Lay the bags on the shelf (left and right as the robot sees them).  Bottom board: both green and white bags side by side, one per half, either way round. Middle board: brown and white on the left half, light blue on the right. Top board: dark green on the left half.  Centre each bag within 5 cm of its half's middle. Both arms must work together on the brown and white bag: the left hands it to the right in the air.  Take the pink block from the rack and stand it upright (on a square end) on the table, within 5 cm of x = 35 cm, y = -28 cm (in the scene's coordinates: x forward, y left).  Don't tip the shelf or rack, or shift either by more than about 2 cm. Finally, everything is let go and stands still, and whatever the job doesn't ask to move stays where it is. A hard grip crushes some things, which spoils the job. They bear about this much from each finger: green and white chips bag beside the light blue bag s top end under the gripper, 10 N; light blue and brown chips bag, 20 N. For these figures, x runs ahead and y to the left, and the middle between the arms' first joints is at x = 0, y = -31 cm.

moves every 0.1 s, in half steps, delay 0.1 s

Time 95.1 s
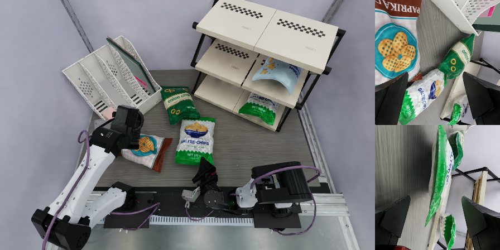C561 R511713319446527580491404526086 L445679349479575562512439578087

R512492494488520515500
R497492495484526522500
R482488496482528527500
R477490494484526526500
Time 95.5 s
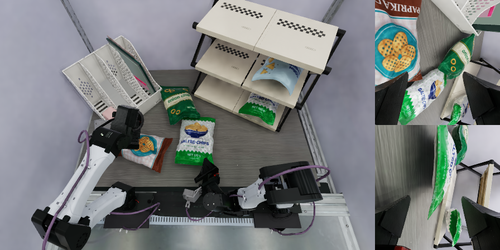C561 R511712318450530582500406534086 L445679349479575562512439578087

R491494496490520516500
R498498496499524503500
R496498497507528492500
R494494496509526491500
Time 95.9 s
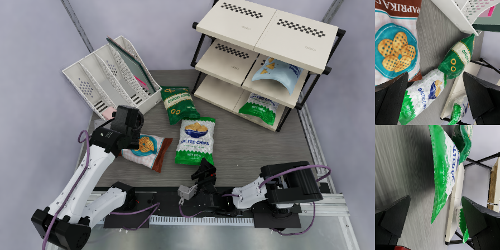C561 R509712318455532584507408539086 L445679349479575562512439578087

R500498496515524481500
R514500497521520471500
R512496496523522475500
R506492495523522479500
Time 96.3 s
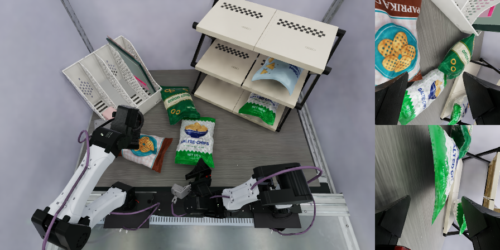C561 R507713318465532588504407535086 L445679349479575562512439578087

R506488495520518487500
R509486495517514494500
R513486495515510494500
R509486495513506498500
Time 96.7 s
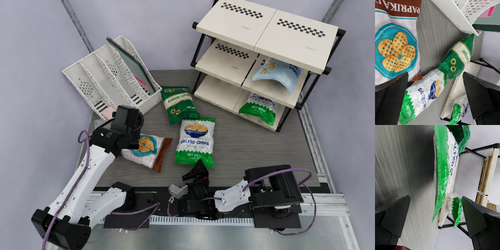C561 R507714318472530591500405531086 L445679349479575562512439578087

R504486494513506498500
R501486493511504499500
R501486493512504501500
R499486494512504501500
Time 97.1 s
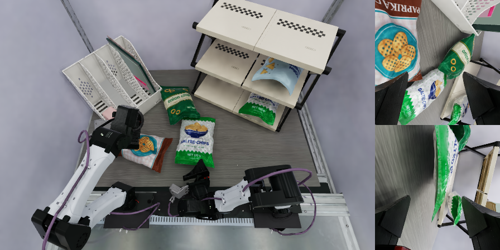C561 R508714318473530591499405531086 L445679349479575562512439578087

R499486494512504501500
R499486494512504501500
R500486496512504501500
R500486496512504501500
R499486494512504501500
R500486496512504501500
R499486494512504501500
R499486494512504501500
R499486494512504501500
R500486496512504501500
R500486496512504501500
R500486496509504500500
R498486496509504500500
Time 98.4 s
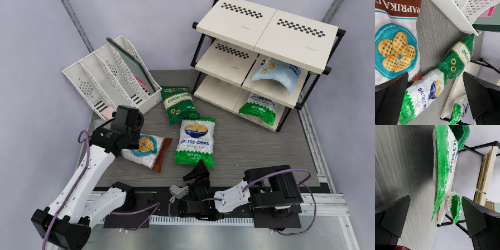C561 R508713318473529592499405530086 L445679349479575562512439578087

R498488496509504500500
R498488496509504500500
R501490497509504500500
R501490497509504500500
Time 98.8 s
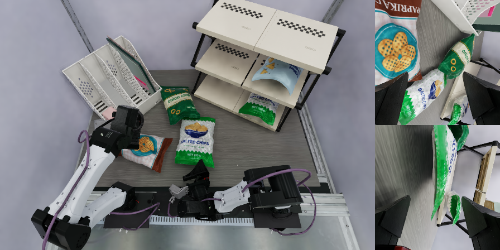C561 R508713318473529592499404529086 L445679349479575562512439578087

R500488496509502500500
R500490496507502501500
R498490496507502501500
R499490498507502501500
R499490498507504501500
R501490497507504501500
R501490497507502501500
R494498519509502500494
R489506535510502502495
R491508539510502502500
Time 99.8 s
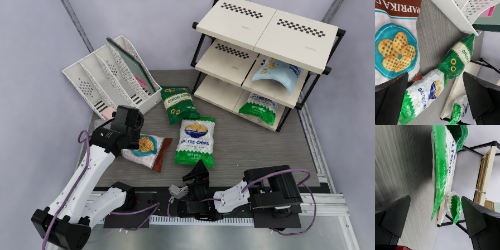C561 R506713318472527592501404528081 L445679349479575562512439578087

R495514543508502498500
R491510536
R487510531
R490510528
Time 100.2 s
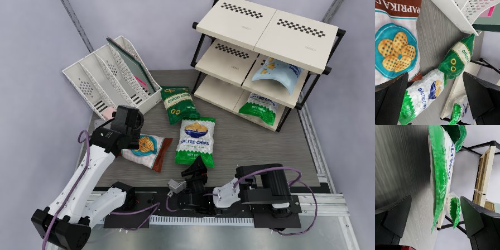C561 R505715324474524594502403525081 L445679349479575562512439578087

R491512522
R494512519
R496512518
R497514520
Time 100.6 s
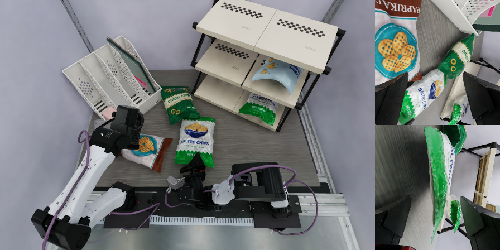C561 R504716327474523594503403525081 L445679349479575562512439578087

R497514520
R498514514
R499510507
R499508503
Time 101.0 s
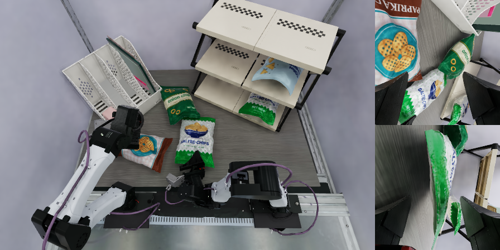C561 R503717330474524594502403525081 L445679349479575562512439578087

R501506502
R501508502
R501508502
R503508501
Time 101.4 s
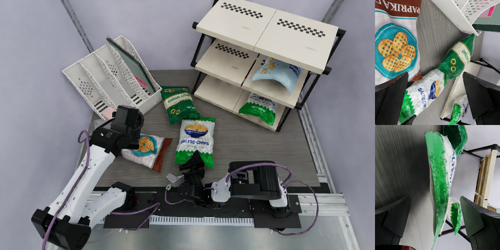C561 R503716330474523594502403525081 L445679349479575562512439578087

R503508501
R503508501
R503508501
R504508503
R503508501
R503506501
R503504501
R503504501
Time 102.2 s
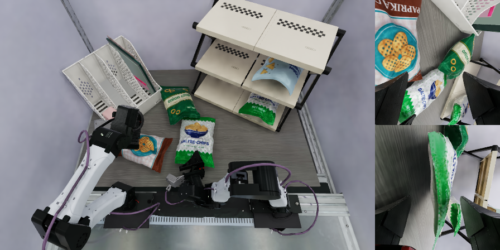C561 R503717330473524593501403525081 L445679349479575562512439578087

R503504501
R503504501
R503504501
R503504501
R503502501
R501502502
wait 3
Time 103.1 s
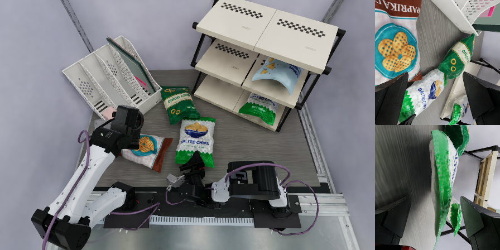C561 R504718330473524593500403525081 L445679349479575562512439578087

hold
R497500511
R494500519
R492502524
R491502518
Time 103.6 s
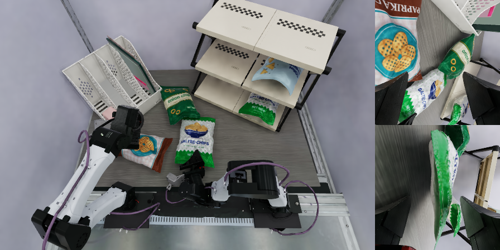C561 R504718332474524593500403525081 L445679349479575562512439578087

R489502514
R487502514
R486504516
R485504519
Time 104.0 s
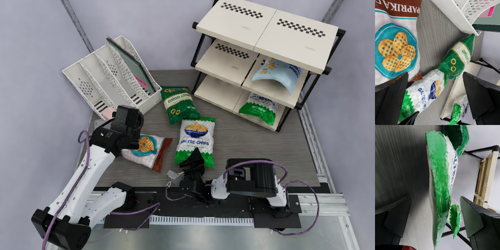C561 R504718334474523594500403524080 L445679349479575562512439578087

R484504517
R484506513
R485504506
R486506503496496502495
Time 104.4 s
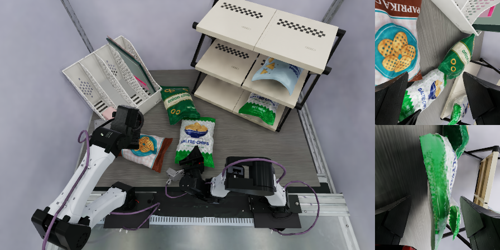C561 R503718336474523594500403524080 L445679349479575562512439578087

R487506502497496504495
R487504502497498504493
R489500501499498503493
R489500501499498503493
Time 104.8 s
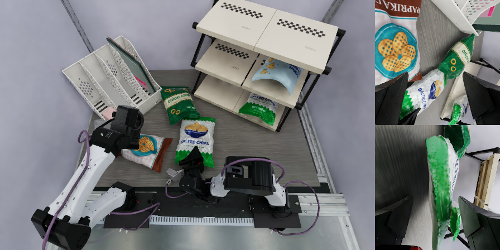C561 R503719336473524593499403525072 L445679349479575562512439578087

R489498501499500503493
R491496500500500504493
R491494500500500504493
R491494500500500504493
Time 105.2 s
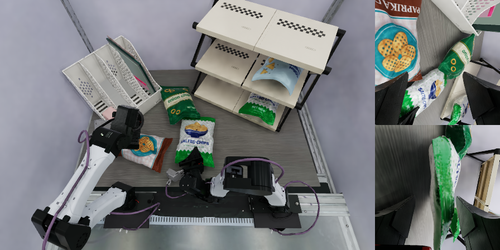C561 R503719336473525593498403525065 L445679349479575562512439578087

R491492500500500504493
R492492502500502504493
R492492502500502504493
R494492501500502504495
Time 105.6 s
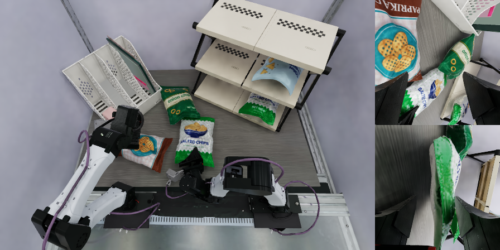C561 R503720336473525593498403525062 L445679349479575562512439578087

R494490501501502506507
R494490501
R494490501
R494490501
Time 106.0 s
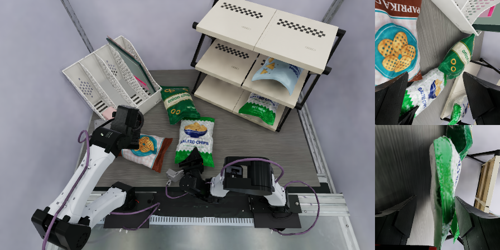C561 R502720336472525593498403526062 L445679349479575562512439578087

R494490501
R494490501
R494490501
R494490501
R494492501
R494492501
R496492502
R498494501
R498494501
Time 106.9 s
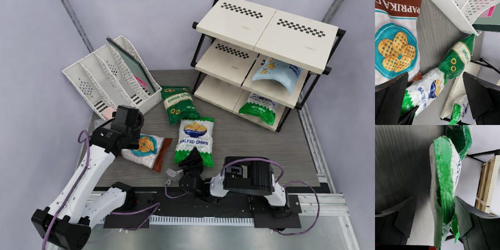C561 R502719336472525593501403526062 L445679349479575562512439578087

R498494501
R498494501
R498494501
R498494501
R498494501
R498494501
R500494500
R500496500
R500496500
R501496502
R503496501
R503496501
R503496501
R503496501
R503496501
R508476480
R515456459
R524430434
R529410413
R548402437505510497500
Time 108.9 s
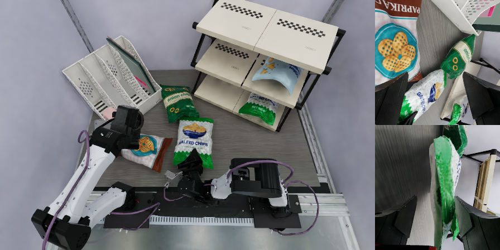C561 R500710329469524592504404526062 L445679349479575562512439578087

R567406472508520494500
R567432526510528488500
R562452560509530486500
R550470571506526486500
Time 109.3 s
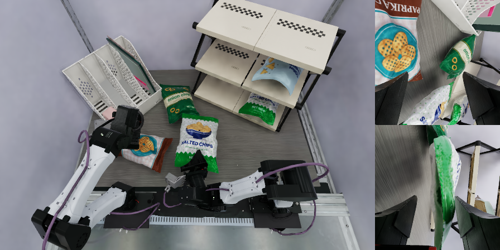C561 R506697328476521595510403524062 L445679349479575562512439578087

R540480574503520485500
R526478563503514487500
R513478552502508490500
R503482546499502494500
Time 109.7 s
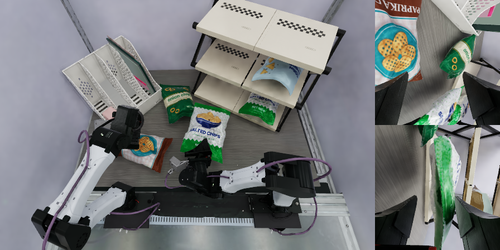C561 R512696338488520597507403521062 L445679349479575562512439578087

R499488537
R494494532497496495500
R493494526498494496500
R491496522498494496500
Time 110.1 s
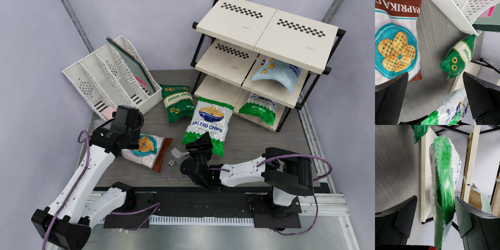C561 R514694344492520598507402521062 L445679349479575562512439578087

R490498521498494496500
R492500520495494496500
R492502520495494496500
R491504518495494496500
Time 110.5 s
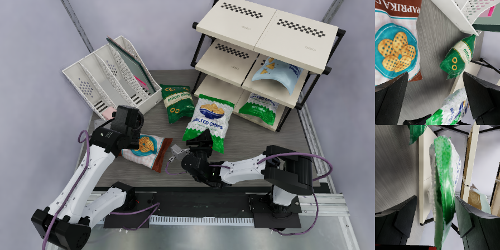C561 R514693347493520598507402520062 L445679349479575562512439578087

R490506512497494495500
R488504508497492495500
R488506504498492496500
R488506504498492496500
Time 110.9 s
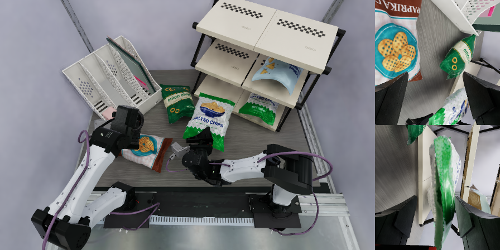C561 R514693349493520598507402521062 L445679349479575562512439578087

R490508503498494496500
R492508502497494495500
R492510502497494495500
R492510502496494493500
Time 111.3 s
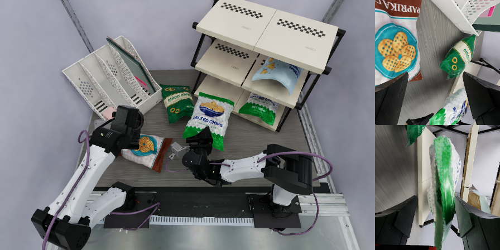C561 R514692349492520598508402520062 L445679349479575562512439578087

R492510502497494495500
R492510502497494495500
R492510502497494495500
R492510502495494496500
R492510502495494496500
R494510501497494495500
R494510501497496495500
R496510500497496495500
R496510500497496495500
R496510500497496495500
R496510500497496495500
R496510500497496495500
R496510500497496495500
R496510500497496495500
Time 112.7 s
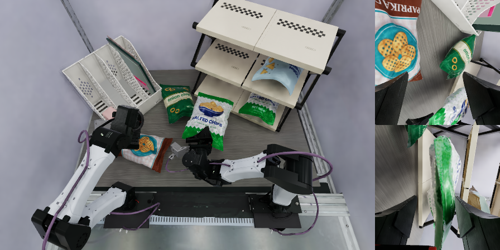C561 R514693349491520598507402521062 L445679349479575562512439578087

R496508500
R498506501
R500504500
hold
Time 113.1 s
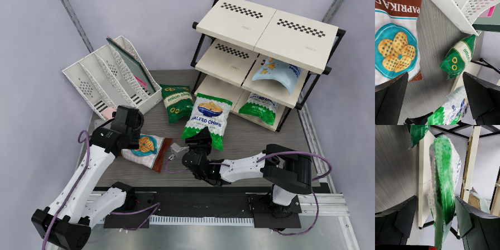C561 R513693349490521597506403522062 L445679349479575562512439578087

hold
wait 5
R509504527498504496500
R519506553500508496500
R526506577499510494500
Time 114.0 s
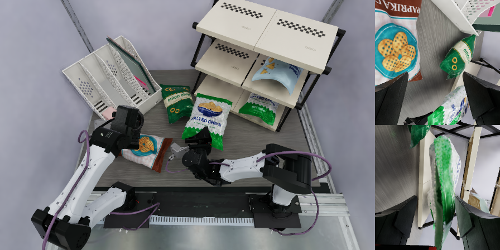C561 R514694350491522597504403522062 L445679349479575562512439578087

R524502586503510496500
R512492571
R505488571505502504500
R504488574505502506500
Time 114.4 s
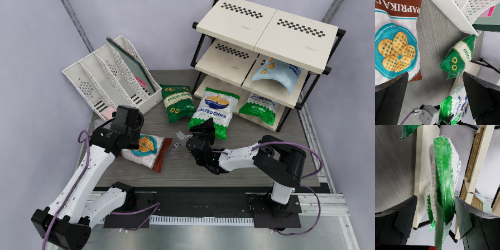C561 R521697364501524597499403524062 L445679349479575562512439578087

R506488582507502505500
R514492588507502505500
R514496588505500506500
R511494587506498508500
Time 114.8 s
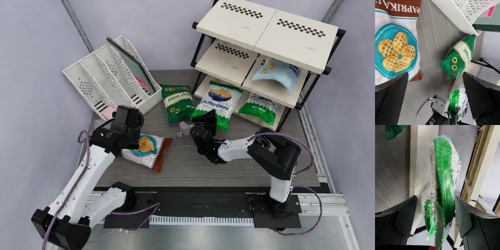C561 R525699377506525597498403525062 L445679349479575562512439578087

R508492590508496512500
R508494590509494513500
R507494588509492513500
R507494588510490515500
